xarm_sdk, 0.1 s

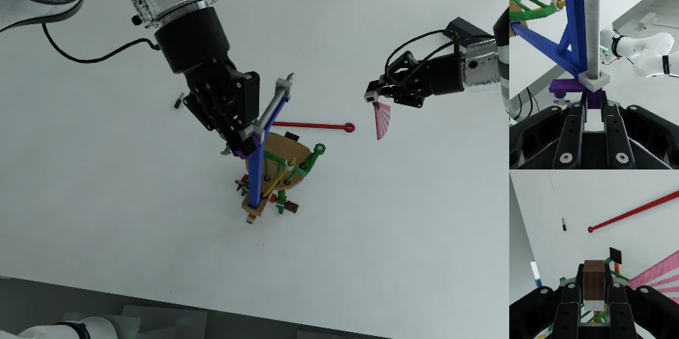R 629 -211 275, 23 73 -64, -21 -60 -77, 21. L 333 49 437, -51 -47 -72, -27 -71 66, 18. Camera 140 8 756, 45 5 -89, 14 -99 1
right.set_servo_cartesian([628.6, -210.7, 275.0, -129.8, 1.0, -18.3])
right.set_gripper_position(201)
left.set_servo_cartesian([333.4, 49.3, 436.6, 137.6, 13.7, -32.8])
left.set_gripper_position(179)

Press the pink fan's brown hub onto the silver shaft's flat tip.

right.set_servo_cartesian([599.6, -152.4, 328.1, -129.9, 1.1, -19.0])
right.set_gripper_position(4)
left.set_servo_cartesian([333.3, 49.3, 436.6, 137.6, 13.7, -32.7])
left.set_gripper_position(0)
